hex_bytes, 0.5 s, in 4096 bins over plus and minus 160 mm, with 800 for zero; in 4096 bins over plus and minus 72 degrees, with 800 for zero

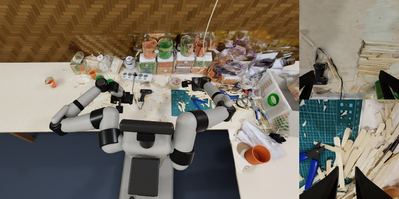R 331 1132 696, -1 99 16, -3 -16 99, 23. L -169 1028 525, 1 100 2, -100 1 5, 89. Camera 1207, 0 88 47, 100 0 0

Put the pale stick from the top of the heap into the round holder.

6D07508FF81C79C7BEBCA800800800800800800024
